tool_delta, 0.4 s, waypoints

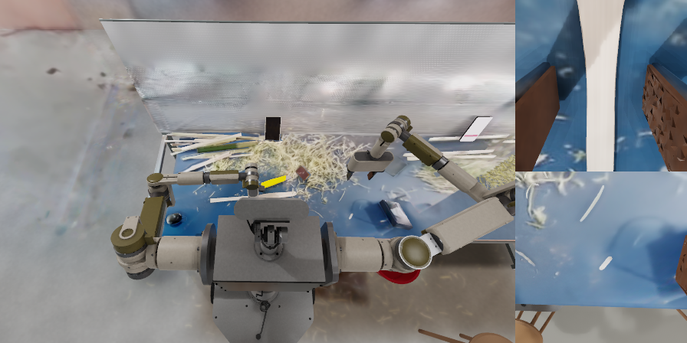R 438 1031 530, 0 100 0, 100 0 2, 84. L -24 1233 523, 1 100 0, 9 0 -100, 44. Camera 1248, 0 88 47, 100 0 0

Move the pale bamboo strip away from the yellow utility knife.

R501499498 L500500503500500500500
